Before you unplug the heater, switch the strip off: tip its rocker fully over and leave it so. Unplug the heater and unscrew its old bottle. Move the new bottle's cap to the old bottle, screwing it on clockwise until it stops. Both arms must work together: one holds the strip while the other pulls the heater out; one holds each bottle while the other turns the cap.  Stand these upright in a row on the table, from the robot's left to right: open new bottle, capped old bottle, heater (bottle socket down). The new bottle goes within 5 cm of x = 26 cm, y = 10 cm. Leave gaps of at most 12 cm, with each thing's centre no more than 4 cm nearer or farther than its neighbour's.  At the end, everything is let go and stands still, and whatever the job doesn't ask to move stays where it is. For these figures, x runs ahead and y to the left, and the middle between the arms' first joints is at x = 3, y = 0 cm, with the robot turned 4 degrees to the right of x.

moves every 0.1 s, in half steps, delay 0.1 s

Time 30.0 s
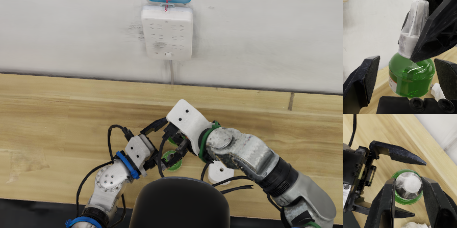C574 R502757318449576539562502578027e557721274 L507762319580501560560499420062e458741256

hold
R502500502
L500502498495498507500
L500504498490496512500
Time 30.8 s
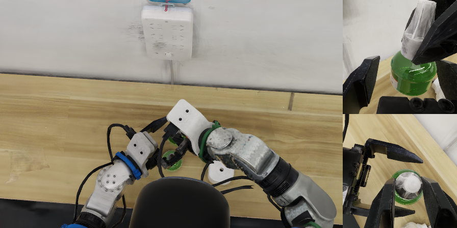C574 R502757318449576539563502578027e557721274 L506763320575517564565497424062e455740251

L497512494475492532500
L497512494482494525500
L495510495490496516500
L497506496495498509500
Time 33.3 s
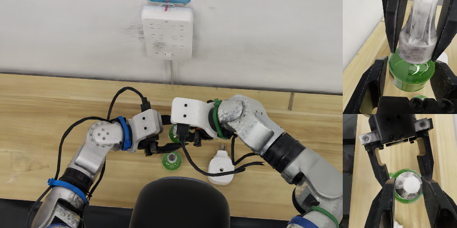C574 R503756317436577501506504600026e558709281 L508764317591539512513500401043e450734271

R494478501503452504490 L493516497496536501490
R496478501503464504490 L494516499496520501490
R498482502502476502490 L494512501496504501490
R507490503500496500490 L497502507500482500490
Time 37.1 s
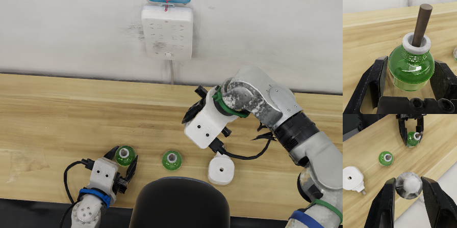C574 R509741315450586485427468560027e559700284 L477788313540539583590499457043e454739244

R522488498537446492490 L503526483
R522488498537448492490 L505518483496504501490
R514488500529460493490 L506512485496504501490
R512492500521470494490 L508512485494504501490
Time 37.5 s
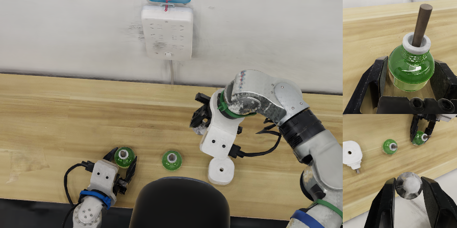C574 R513740314458590490412462529027e559698284 L476790313539539584591499458043e455740247

R504494501512482496490 L508512485494504501490
R503496504508492499490e500486502 L508512485494504501490
R501498504e500486502 L507512483496504501490
L506512485496504501490
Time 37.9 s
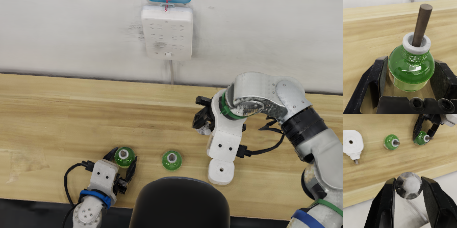C574 R513739314459591492410461518027e560696284 L476790313539538583591499458043e455740247

L506512487
L504510489494502503490
L502510489494502503490
L503508493
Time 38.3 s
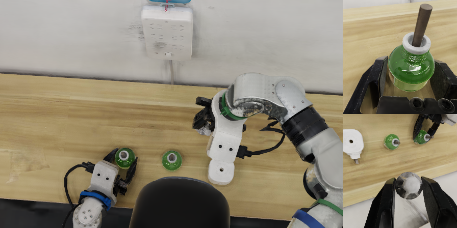C574 R514739314460591492409461517027e560696284 L476790313540538583590500457043e455740247

L503508493
L503508493
L503506495
L501506496
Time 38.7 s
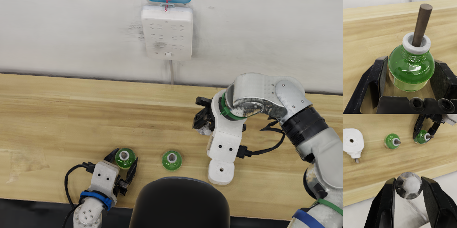C574 R514739314460591493409462517027e560695284 L476790313540538583590500457043e455740246

L501506496498502500521
L501506496496502501521
L502502498498500500515
L499492506
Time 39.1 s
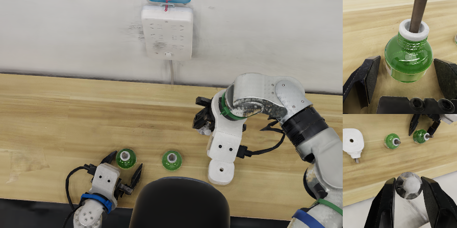C574 R514739314460591493409462517027e560695284 L477793311541542581589498455062e455740246

L497492507
L499494504
L501494504
L498490498
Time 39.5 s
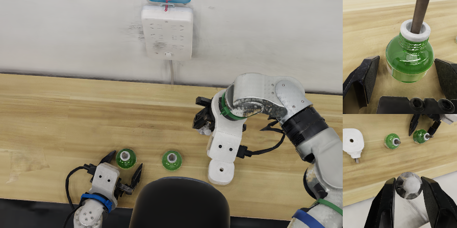C574 R514739314460591493409462517027e560695284 L477793311540542581590499456062e455740245

L494484491
L486474476
L480466467
L492458465502504500500
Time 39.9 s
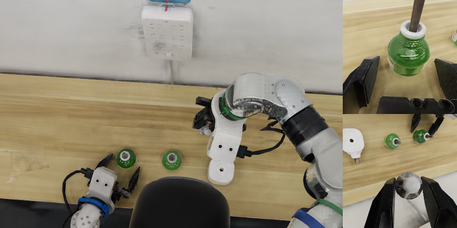C574 R514739314460591493409462517027e560695284 L475790308540542582590499456062e454739241

L504456465502506498500
L536458470502512498505
L558464472500518498505
L576476480500522500506
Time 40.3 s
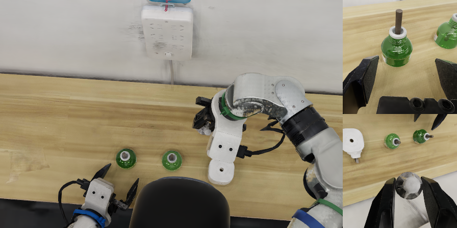C574 R514739314460591493409462517027e560695284 L477784301544542580588499452065e451735232

L583486484498524500500
L578500493498520500500
L571508501498518500500
L554510505500512500500
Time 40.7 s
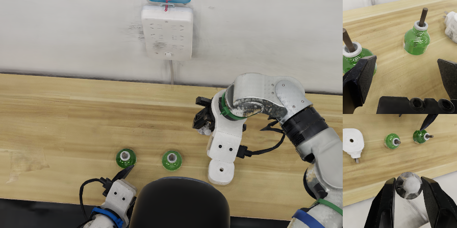C574 R514739314460591493409462517027e560695284 L491782299554542573581499441070e453735232

L538512500498508500500
L520508497
L510504496
L506500497
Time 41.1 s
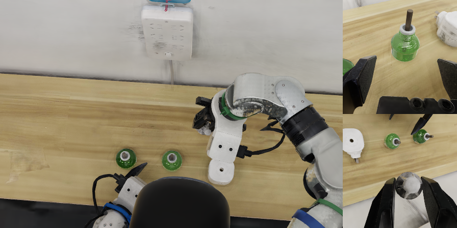C574 R514739314460591493409462517027e560695284 L495783300556543571579499438070e454737234

L504500499
L504500499
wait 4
L505504507
L510510513
L518522525
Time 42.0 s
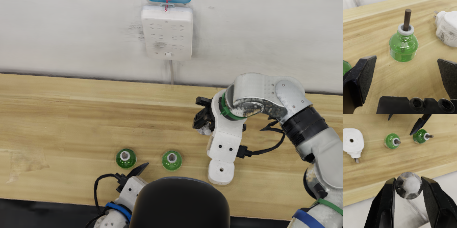C574 R514739314460591493409462517027e560695284 L496784300557543571578499438070e455737235

L523530531
L526534532500500502495
L523536529498500502495
L518530523498500502495
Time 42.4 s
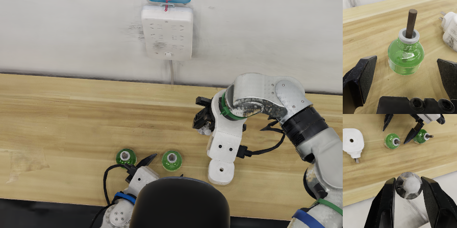C574 R514739314460591493409462517027e560695284 L501789307557542571578499438066e459740243

L515524518
L508516511
L506510509
L501504506500500500467
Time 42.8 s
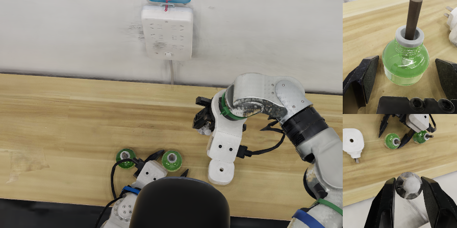C574 R514739314460591493409462517027e560695284 L503792309557543570578499437064e462741248

L501500506500500500467
L499498504502498500480
L499498506502498500489
L499498504502498500489
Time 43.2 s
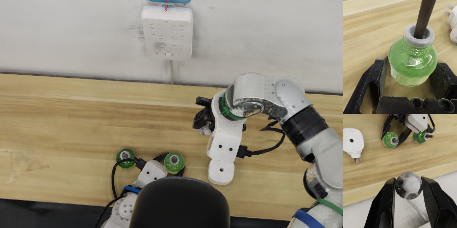C574 R514739314460591493409462517027e560695284 L504792309557543570578499437043e462741249

L499498504500500500489
L499490504
L499480504
L499464504502502502490
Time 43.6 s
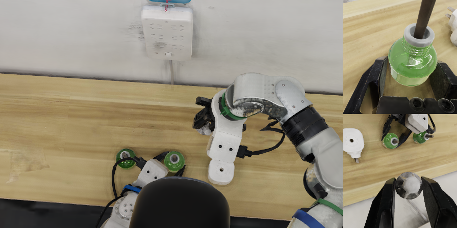C574 R514739314460591493409462517027e560695284 L504791310557543570578499438043e462741248

L499450504502504502490
L502442514512518510490
L509444519517532516490
L510452527524546524490
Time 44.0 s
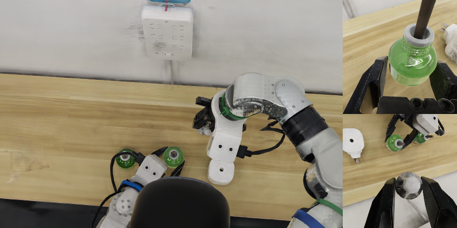C574 R514739314460591493409462517027e560695284 L503784311559542569575503434043e459740245

L511456529527550528490
L509458529527554530490
L508460527527554530490
L507462529527554530490
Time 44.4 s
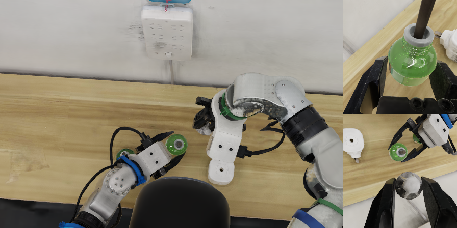C574 R514739314460591493409462517027e560695284 L505776316571544555549526417043e452739254

L507462529529554530490
L505462530529554530490
L503464530528554532490
L506464521523546527490
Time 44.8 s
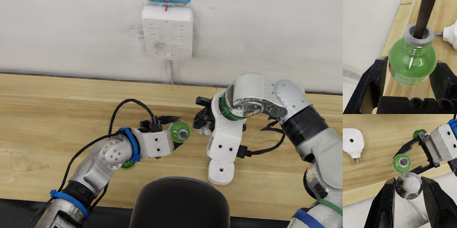C574 R514739314460591493409462517027e560695284 L506768322579550536508549413043e448735267

L506464511520540523490
L512462496512526514490
L516458489508516509490
L518460489503506504490
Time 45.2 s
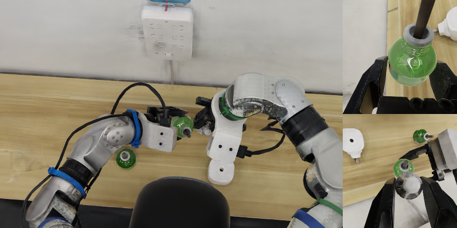C574 R514739314460591493409462517027e560695284 L508764322579556525487555418043e447732273

L509470494
L500482502
L497488507
L495490509
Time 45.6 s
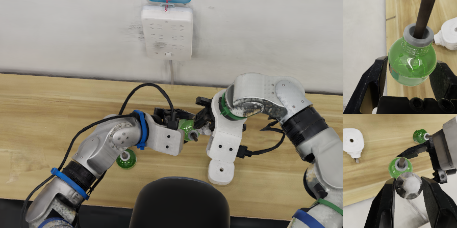C574 R514739314460591493409462517027e560695284 L511760320579557523484555418043e447732273

L495492509
L495492509
L495492509
L497492509
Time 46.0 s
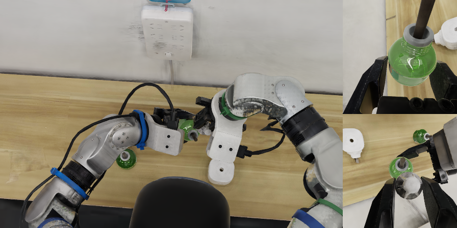C574 R514739314460591493409462517027e560695284 L510760320578558523484555418043e447732273

L499494506
L499496504
hold
hold
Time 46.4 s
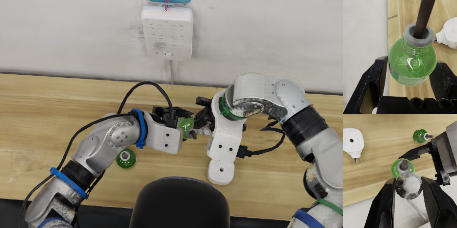C574 R514739314460591493409462517027e560695284 L510759321578557525485556418043e447732273

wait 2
R500502498
R499504494
R496508490
R496512488
R496512488
R498512488
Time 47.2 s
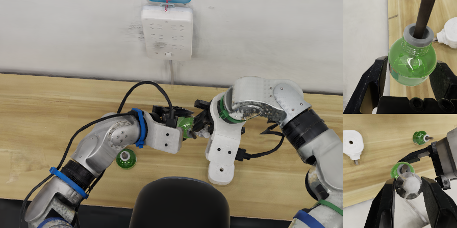C574 R513740312460591493409461516027e561696284 L510759321578557525485556419043e447732273

R498514488
R498512488
R496512488
R496514488
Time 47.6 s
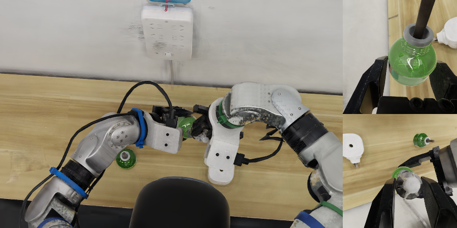C574 R512741311460591493409461516027e562697283 L510759321578557525485556419043e447732273

R496514490
R496514490
R496514488
R498512490
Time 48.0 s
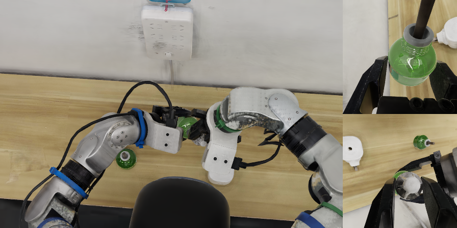C574 R511743309460591493409461516027e562697283 L510759321578557525485556419043e447732273

R497514494
R498516500
R496518503
R497518507
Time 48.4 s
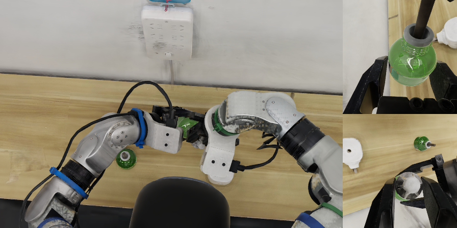C574 R511744309460591493409461516027e562698283 L510759321578557525485556419043e447732273

R499516506
R499516506
R499518506
R497516505
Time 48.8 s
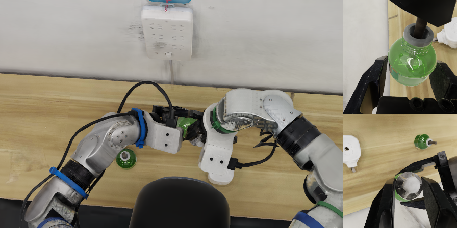C574 R510746310460591493409461516027e560699283 L510759321578557525485556419043e447732273

R499518506
R499518506
R499516506
R499516504
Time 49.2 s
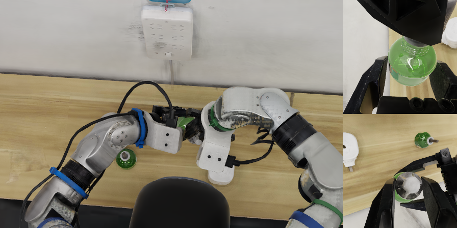C574 R510748312460591493409461516027e559700284 L510759321578557525485556419043e447732273

R499518506
R499516504
R499516506
R499516506
